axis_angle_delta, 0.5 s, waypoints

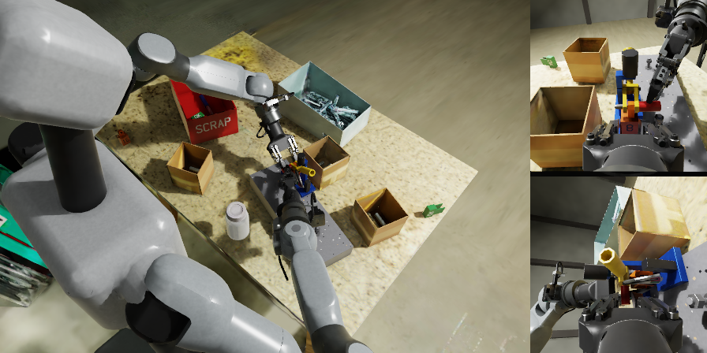R 524 0 119, 65 71 -26, -8 -28 -96, 24. L 558 2 76, -16 -77 -61, -98 22 -2, 36. Camera -48 -480 1045, 43 44 -79, 71 -70 0

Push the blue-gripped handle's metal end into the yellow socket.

right position: -0.9 -0.7 0.3; rotation: 0.10 0.37 0.92 0.3; gripper: 2.8
left position: 0.1 0.9 0.8; rotation: -0.13 0.33 -0.94 0.1; gripper: 3.9
